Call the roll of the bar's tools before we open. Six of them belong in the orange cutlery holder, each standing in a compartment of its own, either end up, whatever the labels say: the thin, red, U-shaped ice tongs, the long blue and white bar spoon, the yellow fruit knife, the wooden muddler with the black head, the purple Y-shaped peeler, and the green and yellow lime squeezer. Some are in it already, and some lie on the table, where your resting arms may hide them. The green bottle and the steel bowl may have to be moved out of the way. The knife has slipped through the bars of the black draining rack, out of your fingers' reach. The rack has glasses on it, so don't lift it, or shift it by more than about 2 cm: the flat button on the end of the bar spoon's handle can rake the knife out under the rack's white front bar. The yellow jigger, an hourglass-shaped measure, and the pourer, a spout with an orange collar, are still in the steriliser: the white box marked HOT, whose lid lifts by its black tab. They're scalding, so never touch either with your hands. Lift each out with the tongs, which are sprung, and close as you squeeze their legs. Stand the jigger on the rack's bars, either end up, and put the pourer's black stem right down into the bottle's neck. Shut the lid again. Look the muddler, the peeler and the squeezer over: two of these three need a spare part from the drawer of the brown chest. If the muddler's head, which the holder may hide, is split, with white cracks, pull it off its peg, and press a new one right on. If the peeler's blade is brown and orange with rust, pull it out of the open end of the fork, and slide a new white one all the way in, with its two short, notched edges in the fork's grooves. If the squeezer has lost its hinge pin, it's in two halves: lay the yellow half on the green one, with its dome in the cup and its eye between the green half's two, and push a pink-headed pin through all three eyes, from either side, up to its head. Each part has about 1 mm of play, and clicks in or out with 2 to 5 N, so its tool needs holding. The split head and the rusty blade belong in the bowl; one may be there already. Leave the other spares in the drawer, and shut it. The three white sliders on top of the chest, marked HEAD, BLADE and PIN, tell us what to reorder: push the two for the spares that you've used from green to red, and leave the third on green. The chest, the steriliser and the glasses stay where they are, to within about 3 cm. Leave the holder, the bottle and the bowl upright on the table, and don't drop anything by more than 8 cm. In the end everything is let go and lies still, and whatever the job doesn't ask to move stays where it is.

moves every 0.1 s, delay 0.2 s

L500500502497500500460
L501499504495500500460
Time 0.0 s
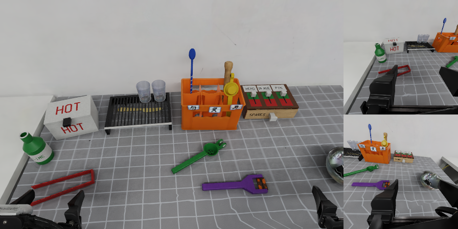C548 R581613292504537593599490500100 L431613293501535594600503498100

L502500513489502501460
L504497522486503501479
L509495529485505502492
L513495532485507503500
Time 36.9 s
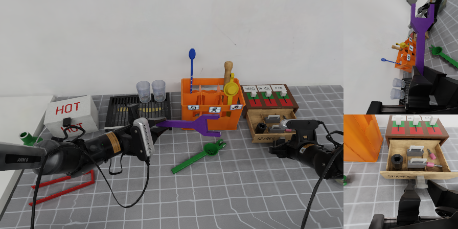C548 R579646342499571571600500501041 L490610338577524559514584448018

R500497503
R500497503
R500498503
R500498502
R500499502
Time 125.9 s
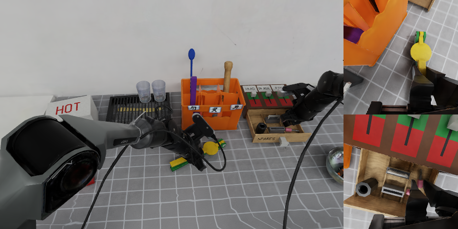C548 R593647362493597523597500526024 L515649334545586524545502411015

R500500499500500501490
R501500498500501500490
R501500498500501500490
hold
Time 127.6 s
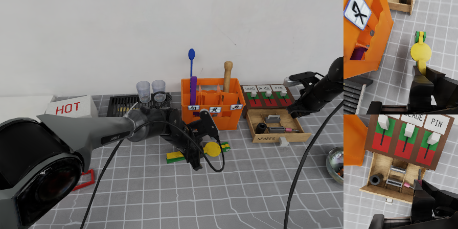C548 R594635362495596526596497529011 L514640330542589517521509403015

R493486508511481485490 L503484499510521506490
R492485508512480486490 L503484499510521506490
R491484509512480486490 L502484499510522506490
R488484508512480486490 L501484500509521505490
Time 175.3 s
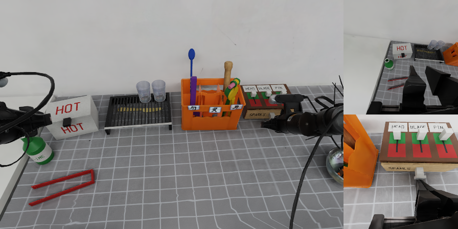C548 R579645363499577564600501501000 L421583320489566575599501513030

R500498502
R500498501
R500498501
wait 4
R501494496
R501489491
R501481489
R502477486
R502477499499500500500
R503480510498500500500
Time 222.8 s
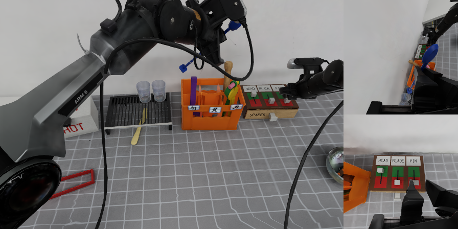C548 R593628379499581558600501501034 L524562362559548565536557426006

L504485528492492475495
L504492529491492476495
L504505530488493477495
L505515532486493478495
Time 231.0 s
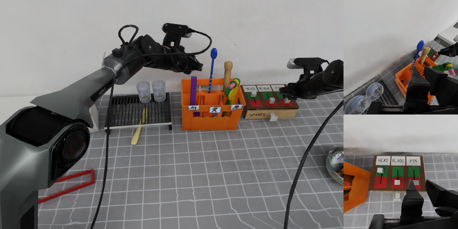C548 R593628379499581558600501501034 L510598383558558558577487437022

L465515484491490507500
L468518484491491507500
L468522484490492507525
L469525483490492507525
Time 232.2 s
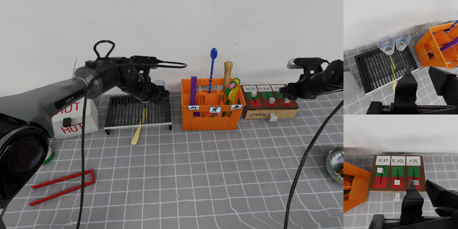C548 R593628379499581558600501501034 L480619366527585546593490464046

L473524474491494507500
L473523474491494507500
L475520476492495507500
L479516479493496506500
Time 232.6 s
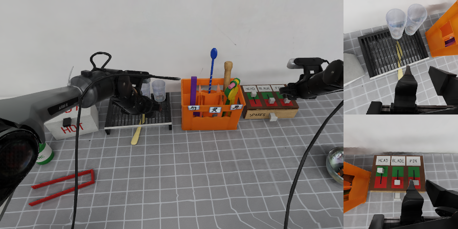C548 R593628379499581558600501501034 L471627358517591538596494471046

L482513482494497505500
L486510485496497504500
L488508488497497504500
L490506490497498503500
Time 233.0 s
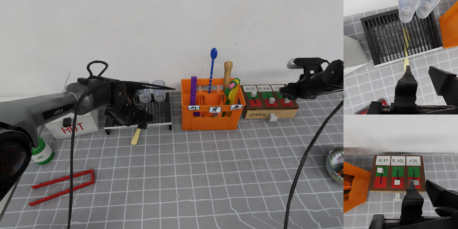C548 R593628379499581558600501501034 L465633351510594532597498476046

L491505492498498503500
L492505491498499503500
L492505491498499503500
L493505492498499502500
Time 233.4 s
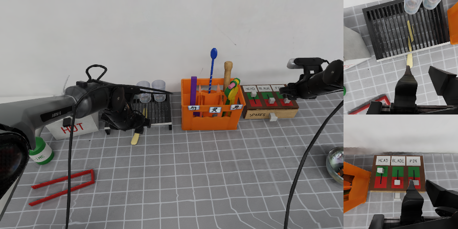C548 R593628379499581558600501501034 L462634349507595530598500479046

L493504493498499502500
L495502495
L496501497
L497500497
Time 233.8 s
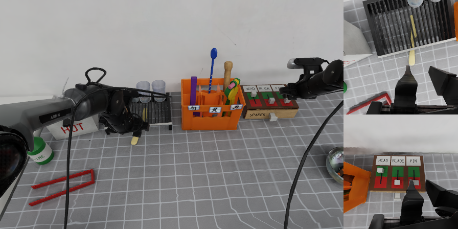C548 R593628379499581558600501501034 L460636347505596528598501480046

L497500497
L497500497
L498501498
L498501498
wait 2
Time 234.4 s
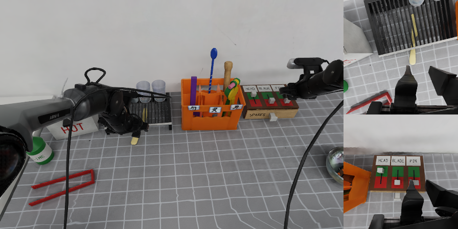C548 R593628379499581558600501501034 L460636346504596528598502480046

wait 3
L500506502
L501511504
L501520507
L501526509
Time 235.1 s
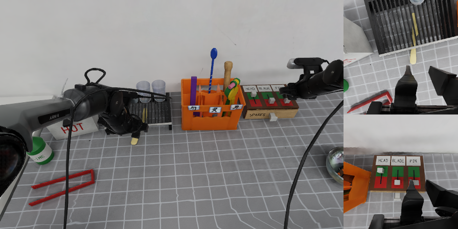C548 R593628379499581558600501501034 L459636346504596527598502480046

L501526509
L502521508
L502517507
L502515507
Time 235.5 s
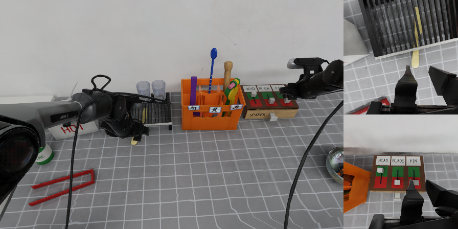C548 R593628379499581558600501501034 L459643347504596527598502480046

L502513506
L501512506
L501510506
L501510506
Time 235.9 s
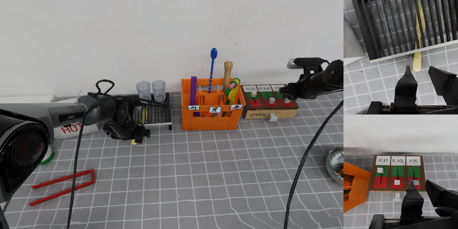C548 R593628379499581558600501501034 L460647348504596527598502480046

L502510506
L502509506
L502506505
L502503505
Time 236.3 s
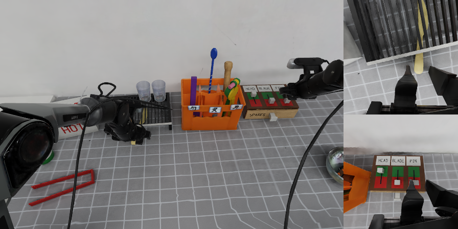C548 R593628379499581558600501501034 L459650349503596526598502480046

L502502505
L502503505
L502502505
L501501504
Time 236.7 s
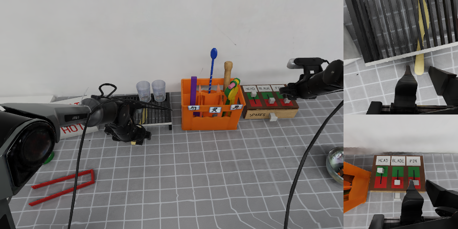C548 R593628379499581558600501501034 L460651349503596526598502480046

L501501503
L501501501
L500501500
hold
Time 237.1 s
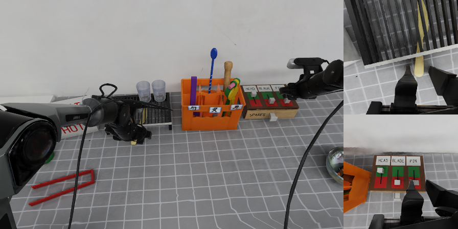C548 R593628379499581558600501501034 L460651350504596528598502480046

hold
L500501500500501500460
L500501499500501500460
L499501499499501500469
L499501498499500500480
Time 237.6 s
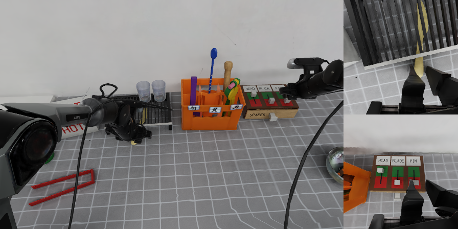C548 R593628379499581558600501501034 L460651351504596528598502480026

L499501498499500500480
L499501498499500500480
L499501498
L499501498
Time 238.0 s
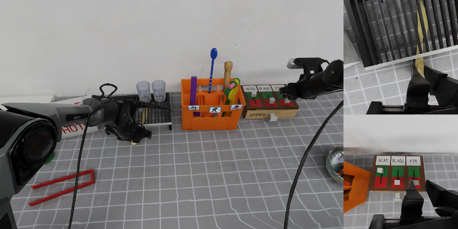C548 R593628379499581558600501501034 L460651351504596528598502479021

hold
L500501498
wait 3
L501500492
L502499486
L503497478
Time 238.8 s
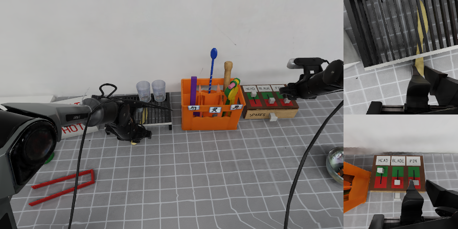C548 R593628379499581558600501501034 L460651351504596528598502479021

L503496475
L506495470
L507494466
L507494466
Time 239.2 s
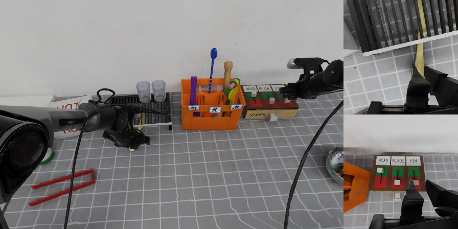C548 R593628379499581558600501501034 L459651343504597526598501480021

L507493471503501499490
L507492478503501499490
L507492489503501499490
L507492493504502499490
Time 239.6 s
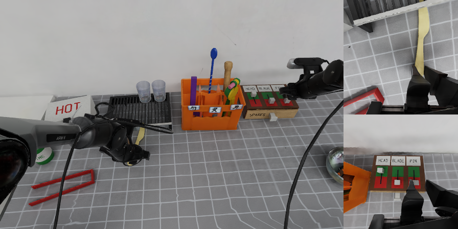C548 R593628379499581558600501501034 L460651330503597524598502480021

L507492493505502498490
L506492493505502498490
L506492495504501498490
L507492497504501499490
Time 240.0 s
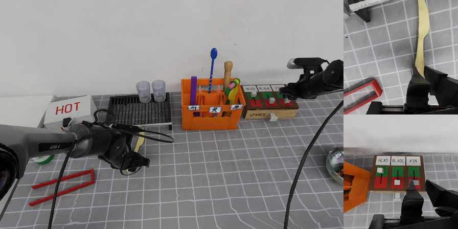C548 R593628379499581558600501501034 L460650325503597524598502480021

L507493497504501499490
L507493497504502499490
L506493497504502498490
L506493500504502498490
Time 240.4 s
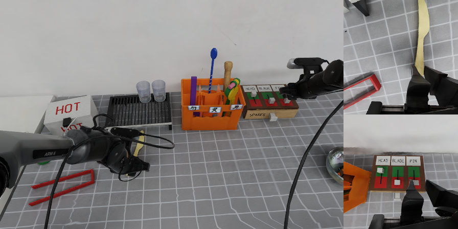C548 R593628379499581558600501501034 L460650322502597524598502481021

L506493503504502498490
L507493505504501498490
L507493506504501498490
L506493506504501498490
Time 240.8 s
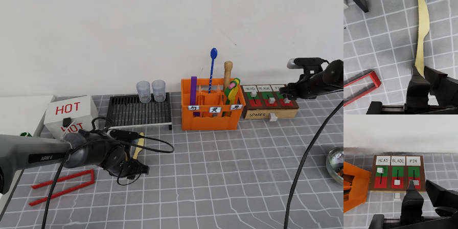C548 R593628379499581558600501501034 L460650320502597524598502480021

L506493506504502498490
L505495505503501499490
L504497503
L502498502
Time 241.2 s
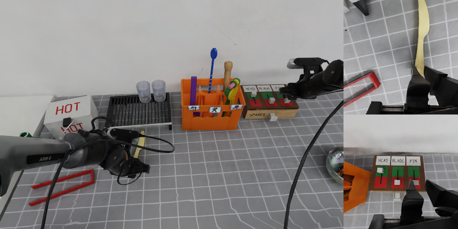C548 R593628379499581558600501501034 L461649321504597526598502480021

L501498502
L500499502
L500499502
hold
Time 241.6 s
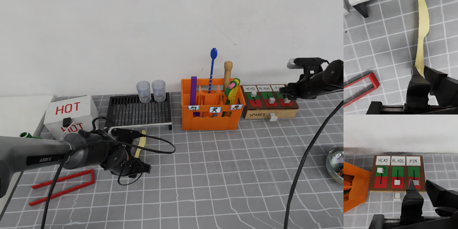C548 R593628379499581558600501501034 L462648321504596526598502479021

L501494496
L501488490
L502476491502503500490
L500469492502507502490
L501468495504512504490
L504469499507516505490
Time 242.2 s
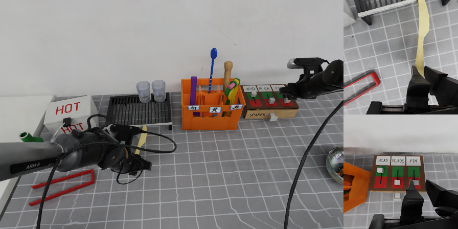C548 R593628379499581558600501501034 L463642321506595531597501478021

L506469502509518505490
L506470503510519506490
L506472504511520507490
L506473504511520509490
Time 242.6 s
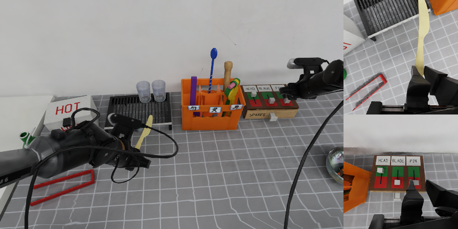C548 R593628379499581558600501501034 L465631322508592539592507462021

L507476506510520510490
L508477507509519511490
L508480508509519512490
L508481509509519512490
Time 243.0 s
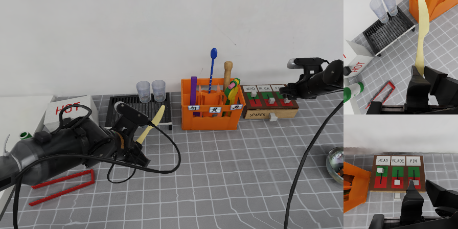C548 R593628379499581558600501501034 L468621324511587548581520445021

L508482510508519512490
L509483510508518513490
L509484510508518513490
L509486511508518513490
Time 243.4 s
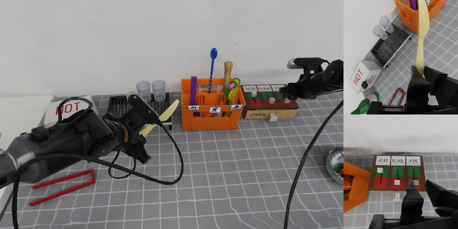C548 R593628379499581558600501501034 L471614328513583555564536432021

L509487511508518514490
L510488512507518514490
L511490513507518514490
L511491513507518515490
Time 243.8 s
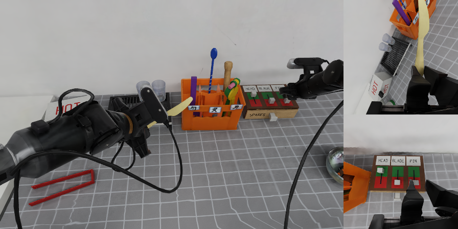C548 R593628379499581558600501501034 L475608332515578561543551425021

L511491513507518515490
L512490513507518515490
L513490513508518515490
L513490512508517516490
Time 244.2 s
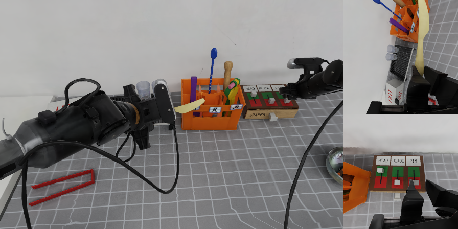C548 R593628379499581558600501501034 L479603337516574565520562424021

L513490512508516516490
L514490512509516516490
L513490512508516517490
L513490512508516517490
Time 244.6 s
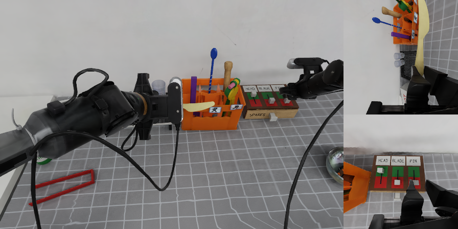C548 R593628379499581558600501501034 L484598341518570569495571430021

L513490511509515517490
L513491510509514517490
L513491510509514517490
L513490511509514518490
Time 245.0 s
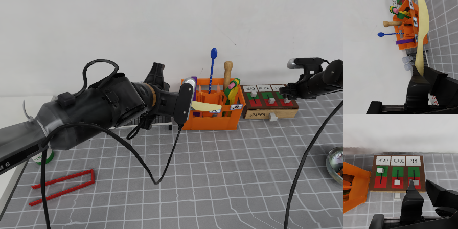C548 R593628379499581558600501501034 L489593345520565573471575441021

L513489510509514518490
L513489509509513519490
L513490509509512519490
L514490509510511519490
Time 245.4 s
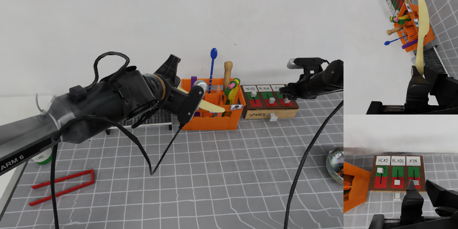C548 R593628379499581558600501501034 L494587349522559577449575457021

L514491510510511519490
L515491510510511520490
L515492511510511520490
L516493511510510520490
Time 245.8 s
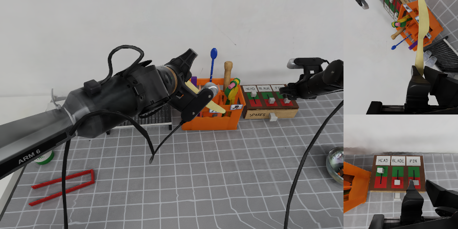C548 R593628379499581558600501501034 L499582352523554581430567475021

L516494512510510520490
L517494513510510520490
L518495514510510520490
L518495515510509520490
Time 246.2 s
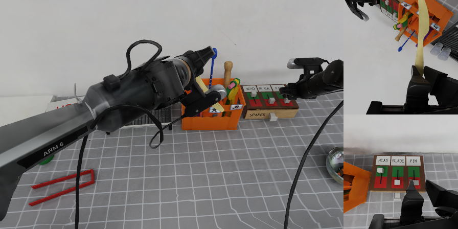C548 R593628379499581558600501501034 L506578356524548585416554493021

L520496516511509520490
L521497516511509521490
L522499518511509521490
L521500517510508520490
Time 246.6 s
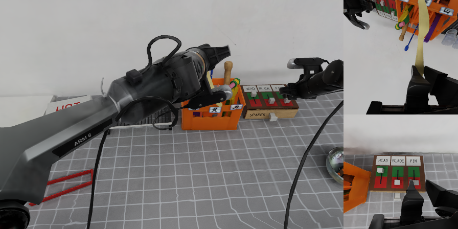C548 R593628379499581558600501501034 L513574360526542587408537510021

L515502513507506515490
L512503511505504513490
L511503510505503511490
L510504510504503510490
